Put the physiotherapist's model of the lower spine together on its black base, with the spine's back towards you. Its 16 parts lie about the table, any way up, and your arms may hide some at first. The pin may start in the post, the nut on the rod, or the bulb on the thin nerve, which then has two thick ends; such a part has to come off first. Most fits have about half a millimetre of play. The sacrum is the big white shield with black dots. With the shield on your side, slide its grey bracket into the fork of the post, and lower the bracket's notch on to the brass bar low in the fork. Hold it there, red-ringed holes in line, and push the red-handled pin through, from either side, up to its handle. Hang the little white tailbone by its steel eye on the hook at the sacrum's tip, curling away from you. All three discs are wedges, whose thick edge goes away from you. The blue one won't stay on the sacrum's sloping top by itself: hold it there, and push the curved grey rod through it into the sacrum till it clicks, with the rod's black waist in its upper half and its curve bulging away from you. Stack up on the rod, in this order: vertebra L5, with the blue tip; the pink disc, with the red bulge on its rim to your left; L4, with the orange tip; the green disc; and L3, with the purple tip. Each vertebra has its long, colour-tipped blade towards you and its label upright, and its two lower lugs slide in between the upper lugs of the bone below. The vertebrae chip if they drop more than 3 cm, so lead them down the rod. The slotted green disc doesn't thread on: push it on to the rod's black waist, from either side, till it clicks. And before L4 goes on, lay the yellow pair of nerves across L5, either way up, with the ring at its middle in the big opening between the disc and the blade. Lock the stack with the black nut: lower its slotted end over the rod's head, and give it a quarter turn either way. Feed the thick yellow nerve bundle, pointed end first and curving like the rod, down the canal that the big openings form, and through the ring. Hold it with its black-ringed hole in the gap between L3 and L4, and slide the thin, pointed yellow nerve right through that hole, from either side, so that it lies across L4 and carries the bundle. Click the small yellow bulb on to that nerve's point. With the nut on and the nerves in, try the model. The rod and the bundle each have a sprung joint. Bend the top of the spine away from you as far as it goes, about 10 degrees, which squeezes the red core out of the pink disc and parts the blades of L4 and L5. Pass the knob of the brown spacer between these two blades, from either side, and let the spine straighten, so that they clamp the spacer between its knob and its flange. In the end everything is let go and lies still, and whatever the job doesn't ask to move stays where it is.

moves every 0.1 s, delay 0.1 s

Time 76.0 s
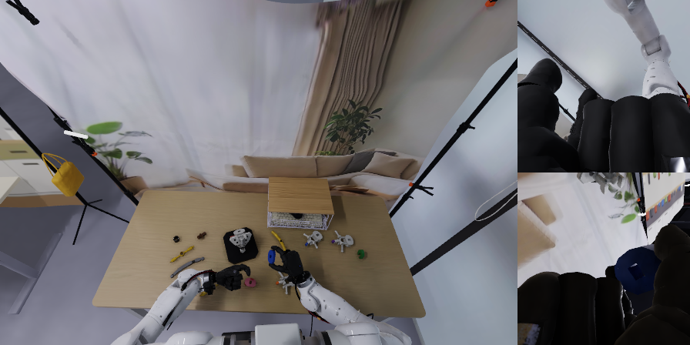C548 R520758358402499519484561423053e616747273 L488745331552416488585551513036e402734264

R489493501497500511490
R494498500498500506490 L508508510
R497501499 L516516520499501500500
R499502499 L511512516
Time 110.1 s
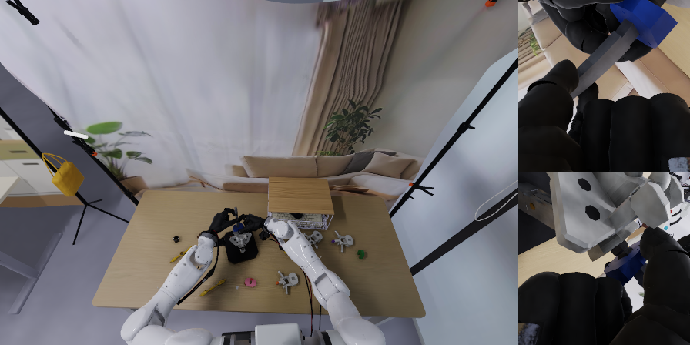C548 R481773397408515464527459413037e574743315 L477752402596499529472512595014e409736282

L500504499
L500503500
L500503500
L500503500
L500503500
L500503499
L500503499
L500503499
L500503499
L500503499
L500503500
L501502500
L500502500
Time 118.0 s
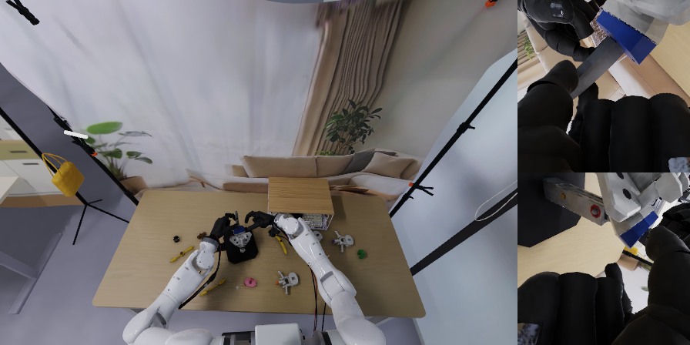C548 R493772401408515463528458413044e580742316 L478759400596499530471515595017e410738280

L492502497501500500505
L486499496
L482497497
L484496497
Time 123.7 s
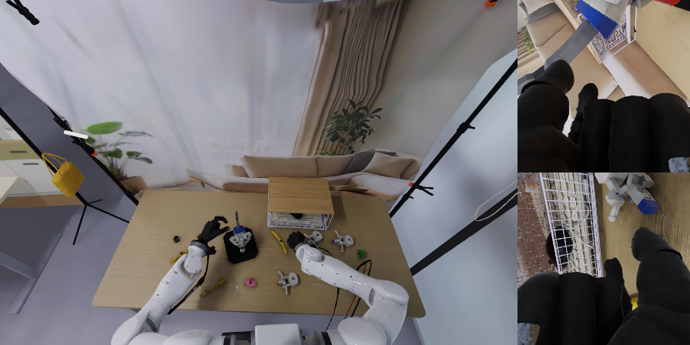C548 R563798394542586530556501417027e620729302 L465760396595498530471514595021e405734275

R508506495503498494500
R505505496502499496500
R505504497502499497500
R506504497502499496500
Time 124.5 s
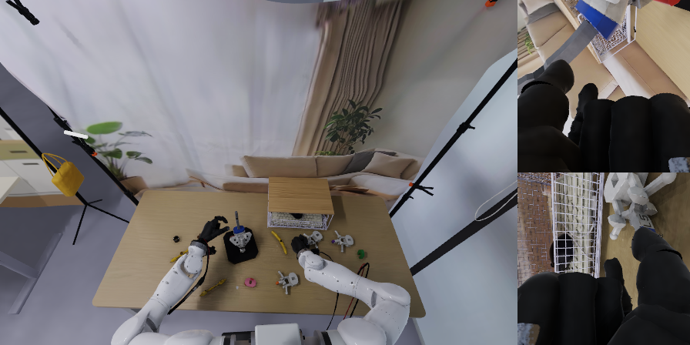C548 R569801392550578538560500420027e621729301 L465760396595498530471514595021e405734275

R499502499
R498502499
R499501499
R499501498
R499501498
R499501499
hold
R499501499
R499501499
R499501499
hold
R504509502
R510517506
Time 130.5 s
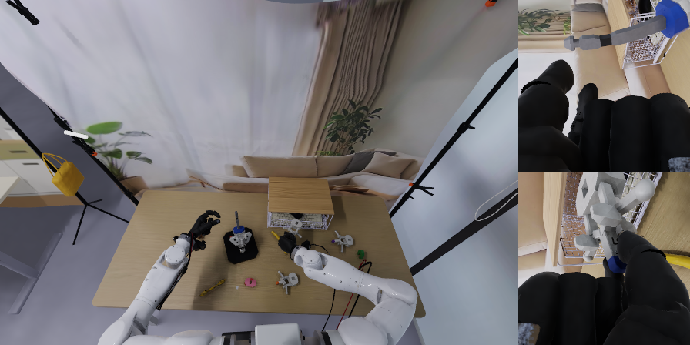C548 R543779390530572563589504454009e624722303 L456740393591465524493545589021e399726272

R481482498503493500494 L495490498496502494500
R474479497503490499494 L495487497494503492500
R468474497503488499494 L491484499493502491500
R479482498502492500494 L494490499496501494500
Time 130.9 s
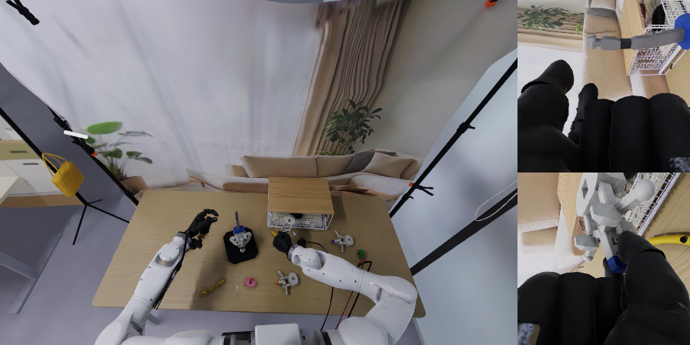C548 R534772389523569569594504465009e623721304 L454734393587457525501552586021e397724271

R480481499503493500494 L495490498496502495500
R475478498503491500494 L494488497494502492500
R468473497504488500494 L492483498494502491500
R480480499503493500494 L496490498496502494500
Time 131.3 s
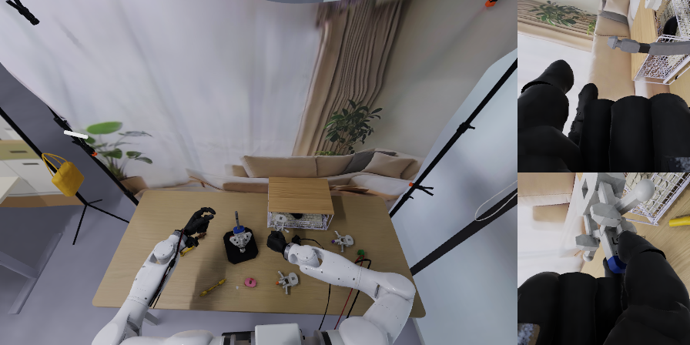C548 R525765387514567573597504478009e622720307 L452729392582449526510557582021e396722271

R480480499503493500494 L496494499498501496500
R474478497503490500494 L496494499497501495500
R469473497504488500494 L495493499496501495500
R480480499503493500494 L496496500497501497500
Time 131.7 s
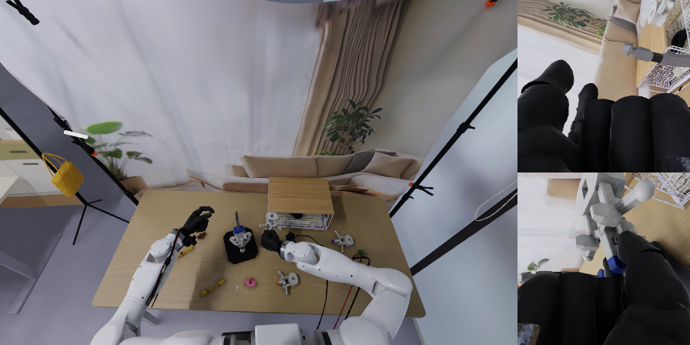C548 R515758385505565576600504491009e620718311 L450725391579444526515559579021e396721270

R481480500503493500494 L498499500
R475478498503490500494 L498501500
R470473498504489500494
R481481500503494500494
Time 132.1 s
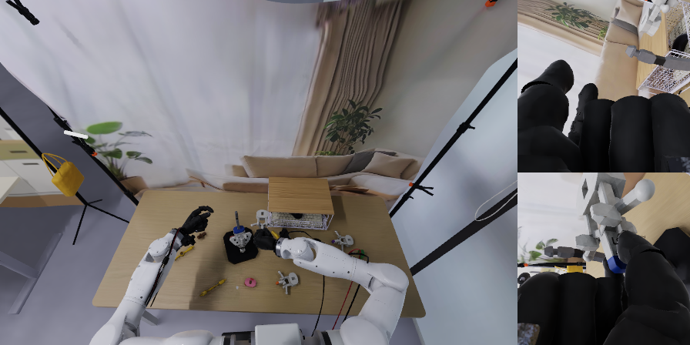C548 R506750383495562578600503504009e617716315 L450725391578444526516559579021e396721270

R481480500503493500494
R476478499503491499494
R472473498504490499494
R481481500503493500494
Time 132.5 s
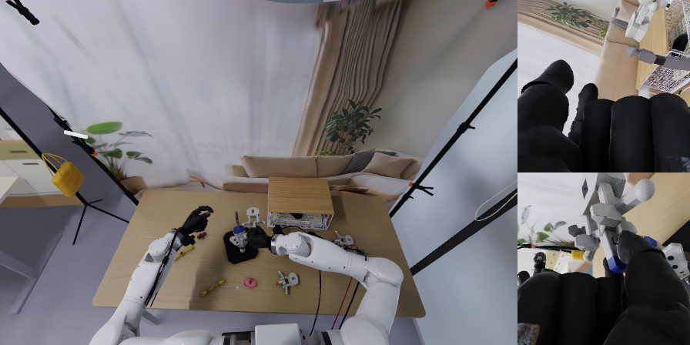C548 R497743381486560579599502516009e613714319 L450725391578444526516559579021e396721270

R484484501503494500494
R484485500503494500494
R483484499502494500494
R487487500502495500494
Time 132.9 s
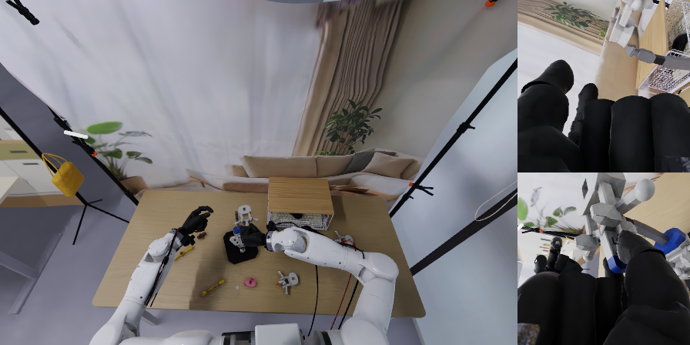C548 R491738380479558579597501525009e609712322 L450725391578444527516560579021e396721270

R489489501502496500494
R491491501501497500494
R493492500
R495496501501498500494
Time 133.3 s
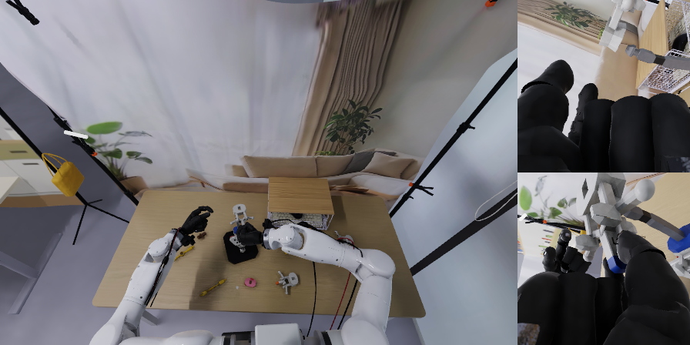C548 R487735380476557578596500529009e607711324 L450725391578444527516560579021e396721270

R494500502
R494503502501498500494
R494504501
R497502501
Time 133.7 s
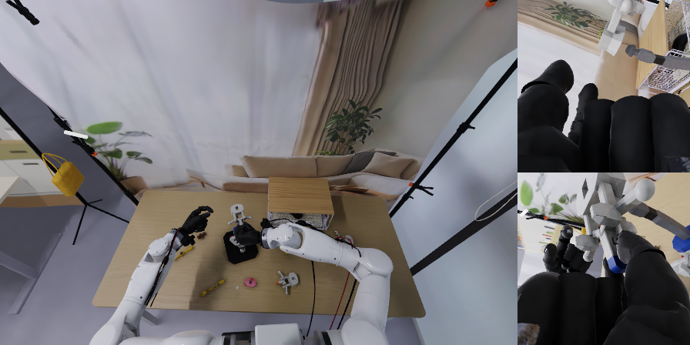C548 R485736380474556578595500531009e605711325 L450725391578444527516560579021e396721270

hold
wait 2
R499502501501499500494
R499505501
R499508501
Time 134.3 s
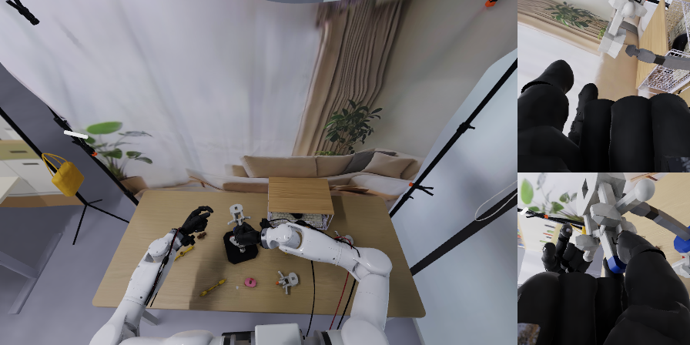C548 R485737381474556579595500532009e605711325 L450725391578444527516560579021e396721270

R499508501
R499507502
R500507502
R500508501
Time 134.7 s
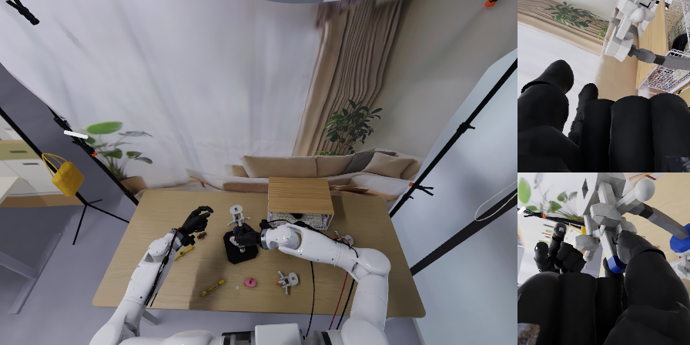C548 R484740381473556579595500532009e604712325 L450725391578444527516560579021e396721270

R499510501
R499513501498500499494
R499514502495500499494
R500513502494500499494
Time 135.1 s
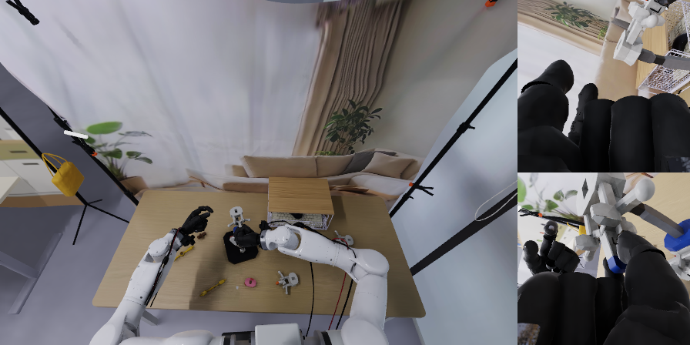C548 R484744382474558577595500532009e603713325 L450725391578444527516560579021e396721270

R500513501494500498494
R500513500494500498494
R500512500494500498494
R501512501494500498494
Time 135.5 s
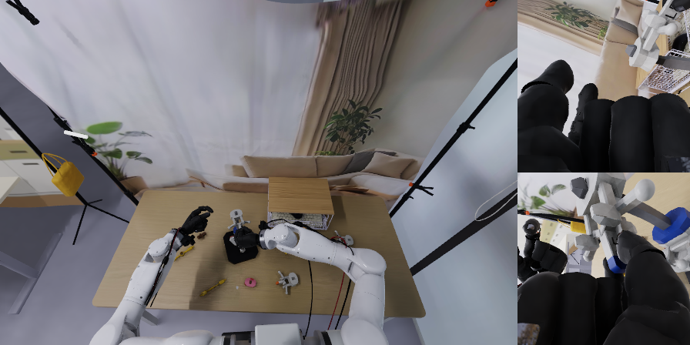C548 R484750382476566572595500532009e601714326 L450725391578444527516560579021e396721270

R500512501494500498494
R500512500493500498494
R500512499493500498494
R501511500494501498494
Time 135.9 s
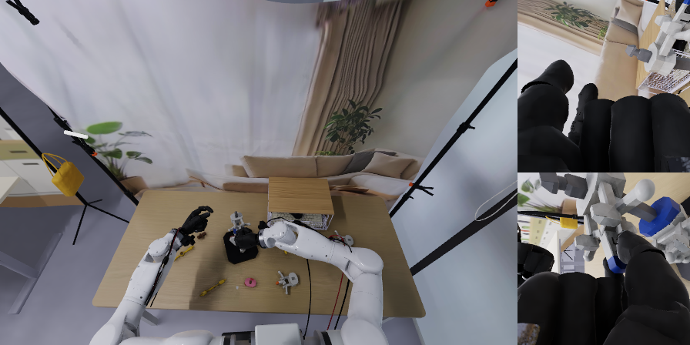C548 R484754382478573565595500532009e599714327 L450725391578444527516560579021e396721270

R501512499494501498494
R501512498494500498494
R500512498494500498494
R500512499494500499494
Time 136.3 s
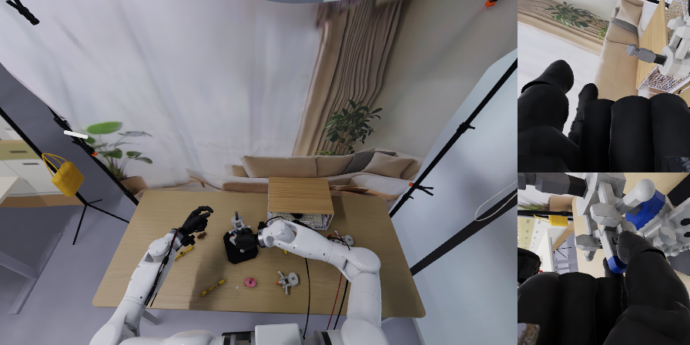C548 R484759381481579559595500532009e598715327 L450725391578444527516560579021e396721270

R501511498494500499494
R501508499496500499494
R500506499497500499494
R500506498497500499494
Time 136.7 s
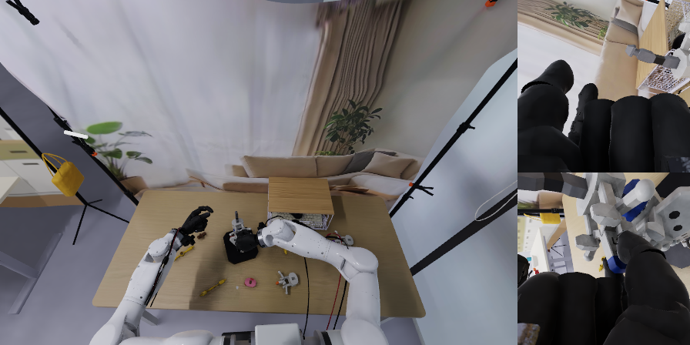C548 R485763381482582554595500532009e596715328 L450725391578444527516560579021e396721270

R501506498497500499494
R501506498497500499494
R501507498496500499494
R500505499
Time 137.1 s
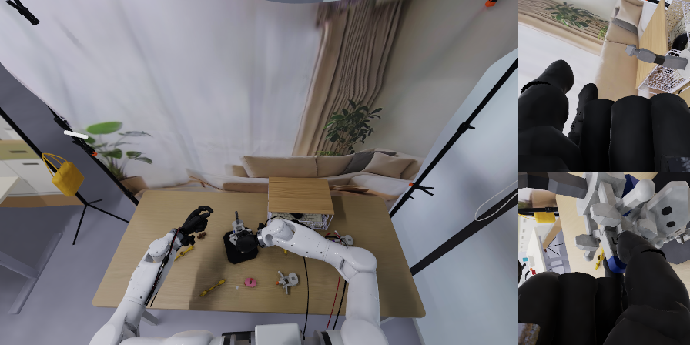C548 R485765380483585550595500532009e595716328 L450725391578444527516560579021e396721270

hold
hold
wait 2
R500500499500500500514
hold
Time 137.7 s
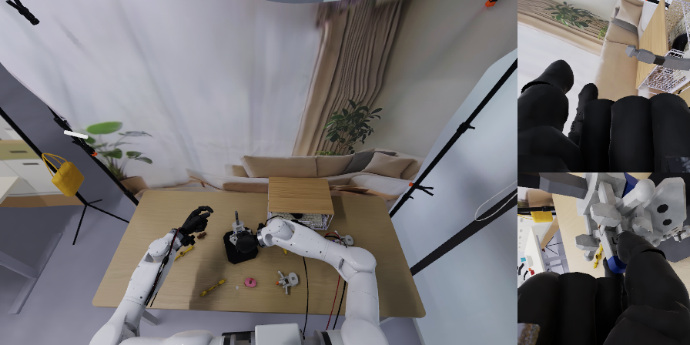C548 R485766380483585549595500532009e595716328 L450725391578444527516560579021e396721270

R500500500500500500496
R500500500500500500491
hold
hold
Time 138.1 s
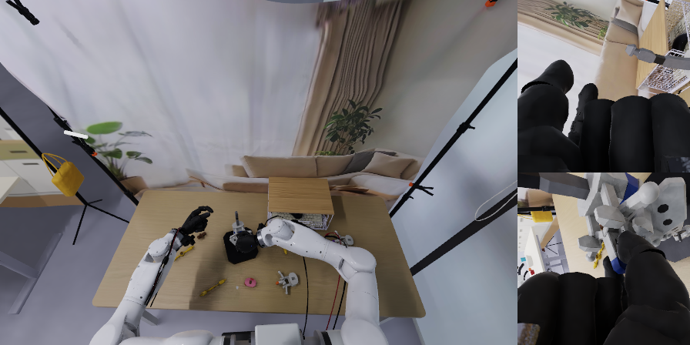C548 R485766380483585549595500532009e595716328 L450725391578444527516560579021e396721270

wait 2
R500497501500500500513
R500494502500500500513
R501489498500500500506
R502484495
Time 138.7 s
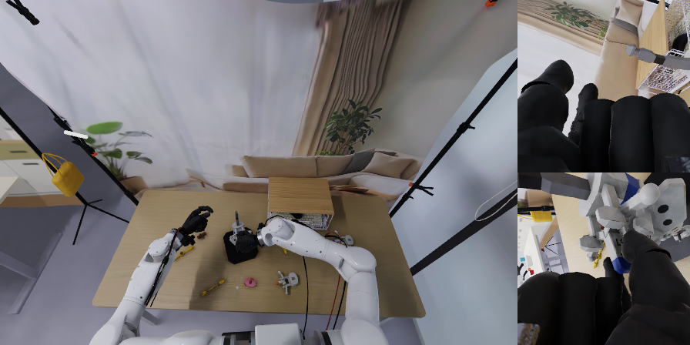C548 R485764379483586549595500532016e596715328 L450725391578444527516560579021e396721270

R503480491
R504477490
R503478490
R503479491
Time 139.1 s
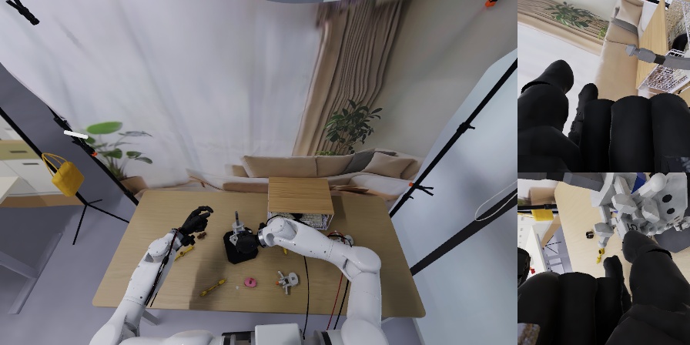C548 R486757375484586548595500532016e598713328 L450725391578444527516560579021e396721270

R502487495
R501494499
R501498501
R501498501
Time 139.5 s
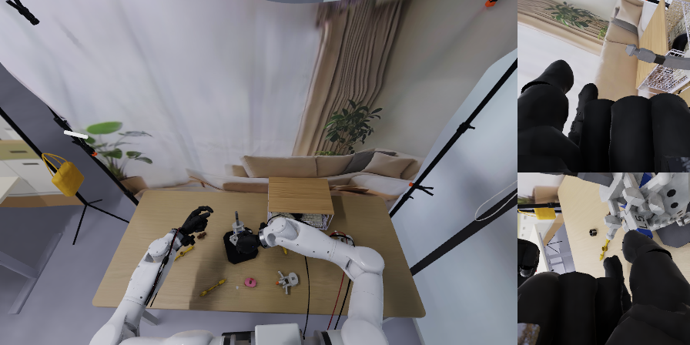C548 R487754374483586549595500532016e600713327 L450725391578444527516560579021e396721270

R501498501
R501498501
R501498501
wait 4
R505499501497500503500 L511496490501503503540
R510497502495501507500 L521492481502506505540
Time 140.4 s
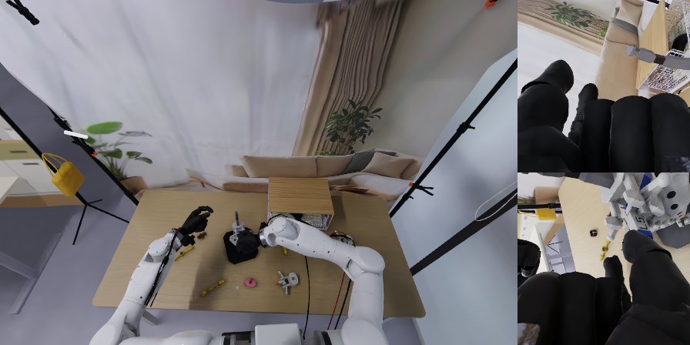C548 R487753374481586547595503532016e601713327 L451725390579445526516560579043e395720269

R510499503496502505500 L518492485502505503520
R510500502495501505500 L517499483503505504505
R511498501493501508500 L521502476505507506500
R516498505493502509500 L525502472505509507500
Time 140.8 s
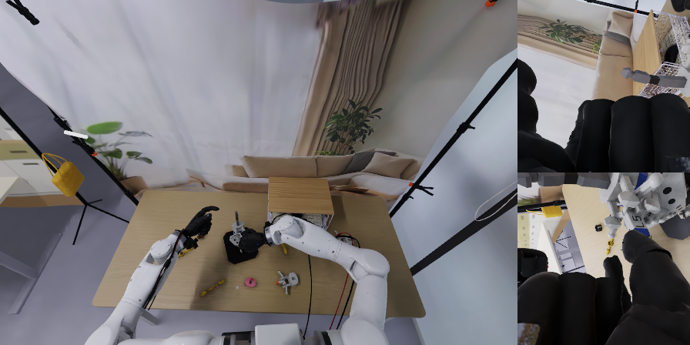C548 R491752374474588541594514530016e605714324 L459723383585450516519557580062e394717267

R516498504492502510500 L523509471507509507500
R516498504492502510500 L521515471508509506500
R515499504493502509500 L518517474506509505500
R516499504492502509500 L516518476508509506500
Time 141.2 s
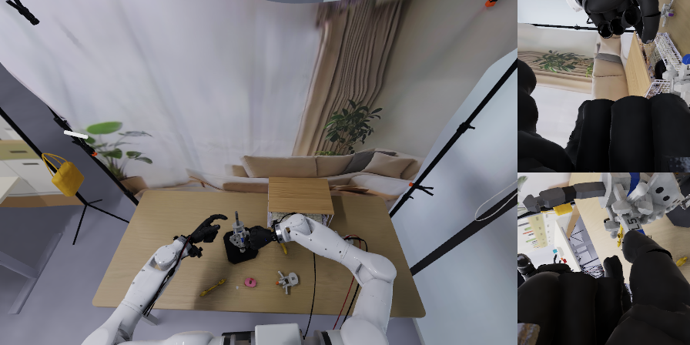C548 R497750376463587531592530526016e610715321 L467728372591458500524551583063e393716265

R517498503492502510500 L515521476510509507500
R514499504494502508500 L513519480507507504500
R511500503494502506500 L512520482507507504500
R510499502494501506500 L513524480510509506500
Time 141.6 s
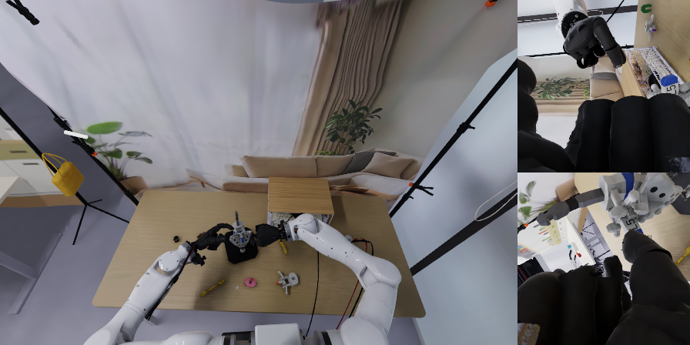C548 R502749376453585523588543520016e613717318 L473735363593468484529542586063e394718265

R508500503497501505500 L509519485507507504500
R504502502 L509519486507507505500
L511525483511509507500
L508517488508506504500
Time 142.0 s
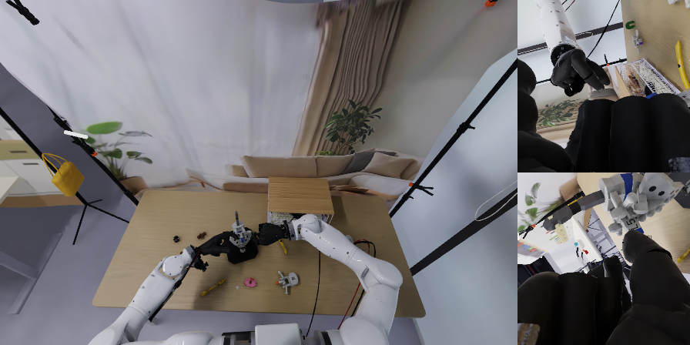C548 R504749377450584521586547518016e613718317 L478745356593481469536533587063e395721266

L508518490508506504500
L510525486512509506500
L508517491507506503500
L506517493507505504500
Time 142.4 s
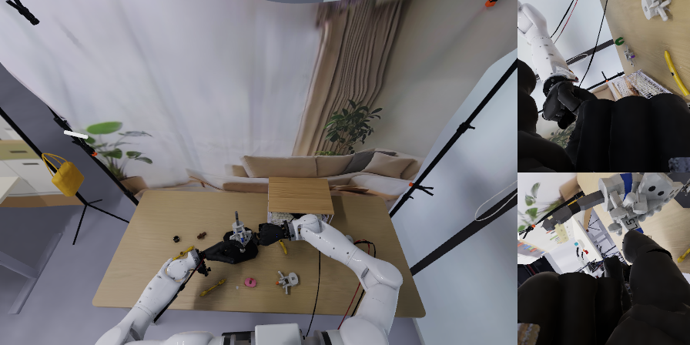C548 R504749377450584521586547518016e613718317 L481753352591491459542526587063e398726267

L508525489512509507500
L510530488513510507500
L510530489514510507500
L508529493514509507500
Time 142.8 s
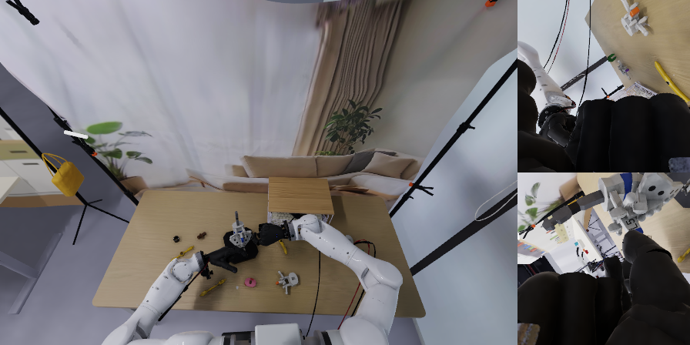C548 R504749377450584521586547518016e613718317 L484765346583511446552515584063e401731270

L507528496514509507500
L506528501514509507500
L506528503514509507500
L505527507514509507500
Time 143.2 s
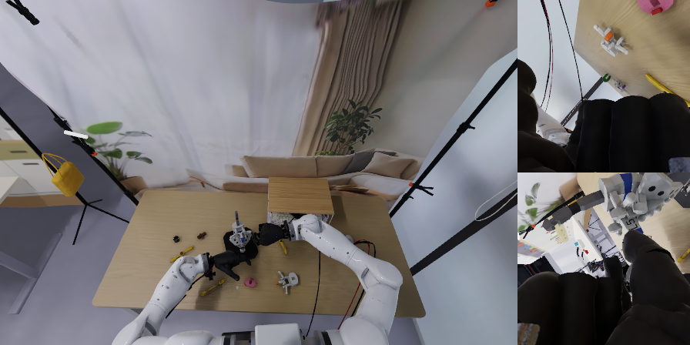C548 R504749377450584521586547518016e613718317 L486778345572533439562506578063e407737274

L504526509514509506500
L503525512514508506500
L502526513515508507500
L502525515515508507500
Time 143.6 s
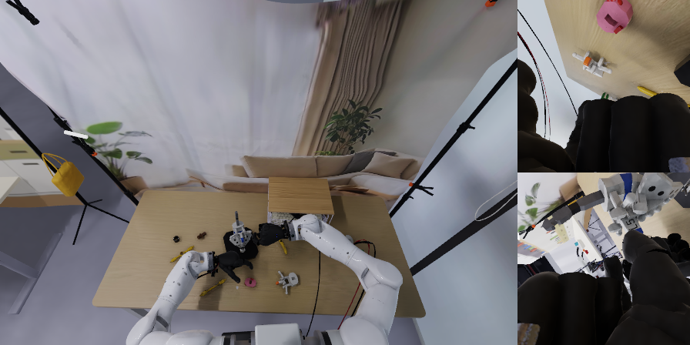C548 R504749377450584521586547518016e613718317 L487790349560554441572498570063e412741280

L499525511513509508500
L500516507508506505500
L502512507506505503500e505494516
L502513507507505504500e505495515
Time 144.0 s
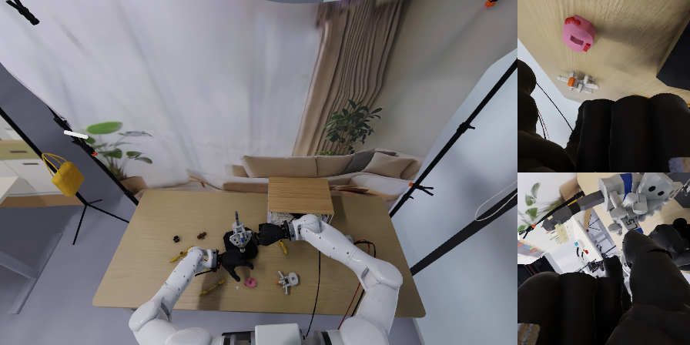C548 R504749377450584521586547518016e613718317 L487799352548567444578495562063e413737289

L501513507506504504500
L502510505505503502500
L502506504504502501500
L502504504503502501500e500490511
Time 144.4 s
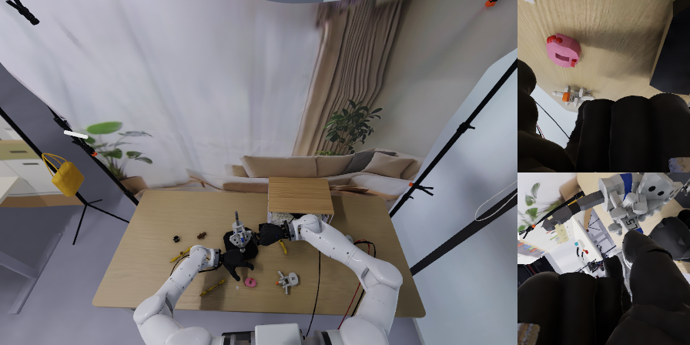C548 R504749377450584521586547518016e613718317 L487803354542573447582495558063e414735293

L502505504503502502500e499488514
L498507503504503503500
L499507503504503502500
L501505504503502501500
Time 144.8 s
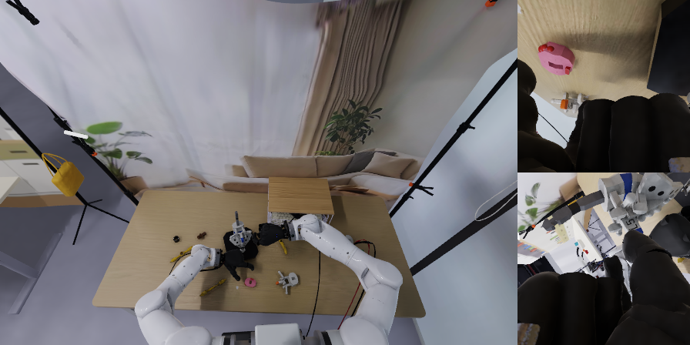C548 R504749377450584521586547518016e613718317 L486806355538577449584494555063e415733296

L503502502e501494507
L502500501e499493506
hold
hold
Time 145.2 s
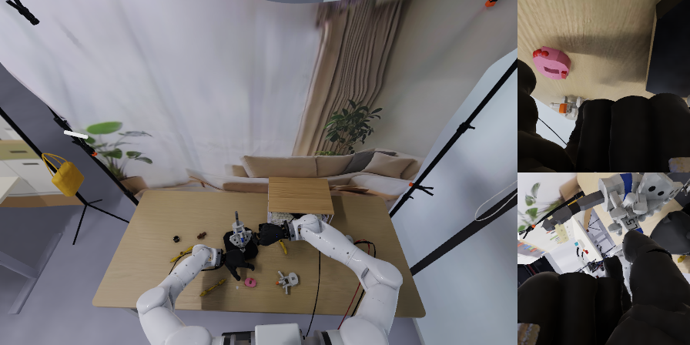C548 R504749377450584521586547518016e613718317 L487807356538578450584494554063e415732298

L500498501
L500498501
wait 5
L506510493
L511521487500502500500
L513526481
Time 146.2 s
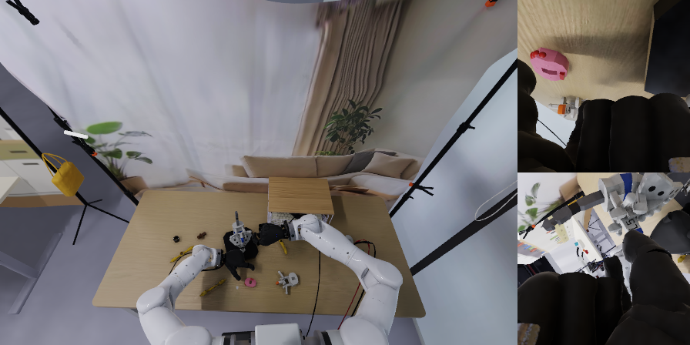C548 R504749377450584521586547518016e613718317 L489810354537578450585493553063e416733298

L511523484
L507517488e504501503
L505512492e503498505
L501505495500501501491
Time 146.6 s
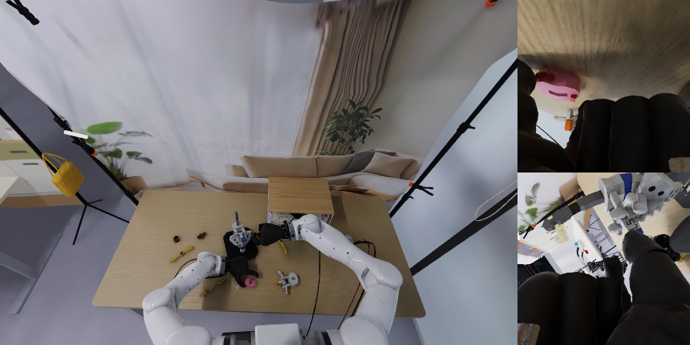C548 R504749377450584521586547518016e613718317 L492817349537578449585494553063e418735298

L501500496500500500492
L502499495500500500487
L502499494500500501491
L501501496500500501487e498495502
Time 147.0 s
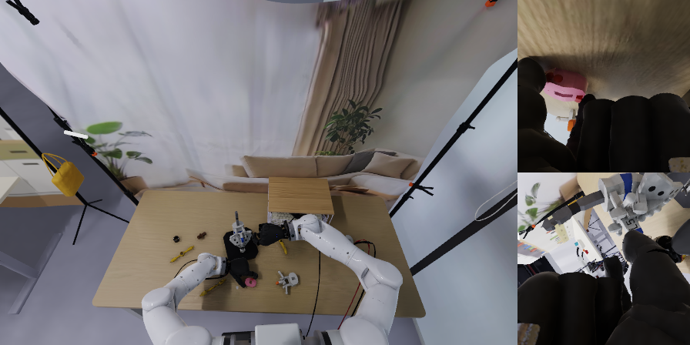C548 R504749377450584521586547518016e613718317 L493815348538578450585493553048e417734298

L500502497500500500490e500496503
L499502499500501501492
L499502499500500501492
L499502500500500501492
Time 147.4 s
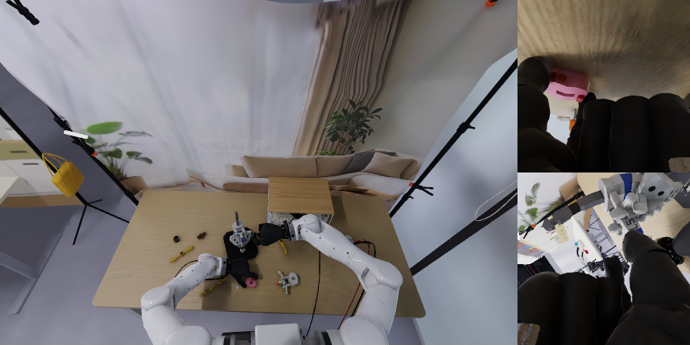C548 R504749377450584521586547518016e613718317 L494815348538578450585493553047e416733298

L499502499
L499502499
L499490499
L499478499
L500471501
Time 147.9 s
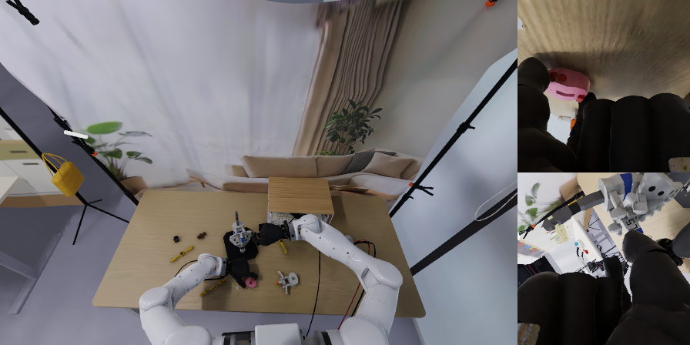C548 R504749377450584521586547518016e613718317 L493812347537578449585494553047e414731297

L501472501
L501484500
L501494500
hold
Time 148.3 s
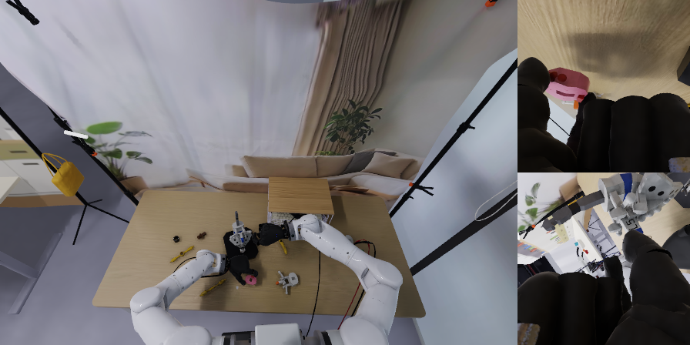C548 R504749377450584521586547518016e613718317 L493805348537578450585494553047e410728296

hold
hold
L494487498498497501490
L489473495496494502490
L483460494496492503490
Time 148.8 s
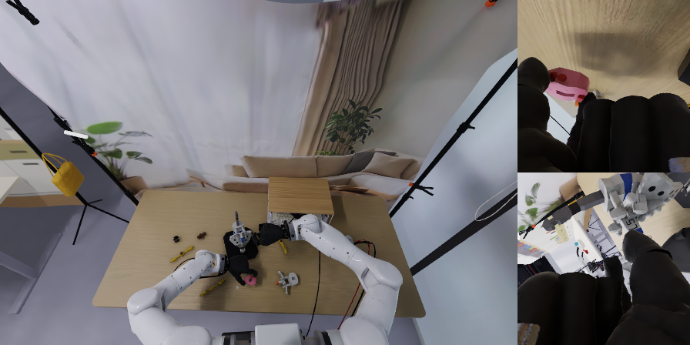C548 R504749377450584521586547518016e613718317 L491800346539577449582497557047e406724293

L482452492495491503490
L480448495495490504490
L479448499496489504490
L478450507497488504490
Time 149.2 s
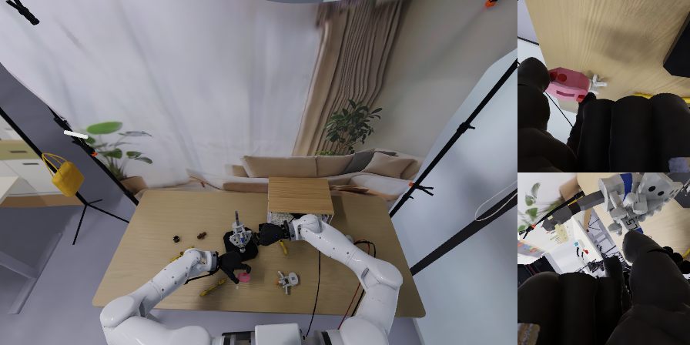C548 R504749377450584521586547518017e613718317 L483780344543574448572507569047e396712284

L477453514497488504490
L477457526499488504490
L477462535501489504490
L480465540503489503490
